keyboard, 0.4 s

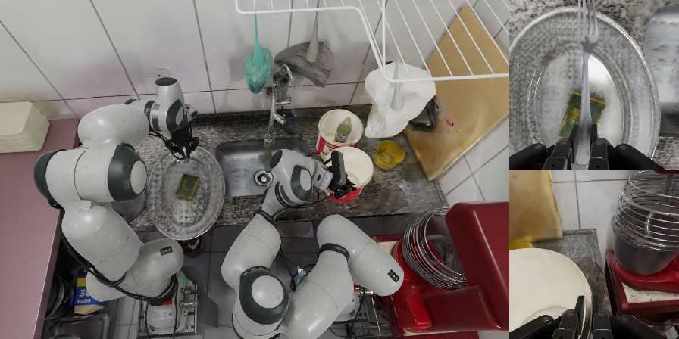R 348 1041 500, 84 55 -3, -4 1 -100, 13. L -293 1067 659, 0 98 -19, 99 2 11, 17. Camera 1358, -1 87 48, 100 1 0

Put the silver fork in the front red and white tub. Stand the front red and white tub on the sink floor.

R> a55 r5 w17 q5 l1 x13 L> x17
